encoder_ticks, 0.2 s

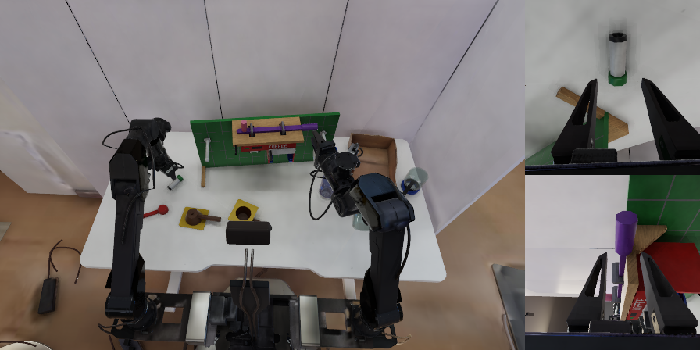R joints 16 118 -42 -78 5 90, 480 -175 258, 94 35 1, 2 -1 -100, 34. L joints 0 148 -133 73 -3 -143, 453 322 74, 4 -6 -100, 61 79 -2, 44. Camera -170 -31 992, 57 2 -82, 3 -100 0
2234,3391,1575,1159,2099,3070,34,2048,3736,529,2873,2017,423,44

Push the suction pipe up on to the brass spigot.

2234,3391,1575,1159,2099,3070,35,2057,3687,623,2832,2028,424,45
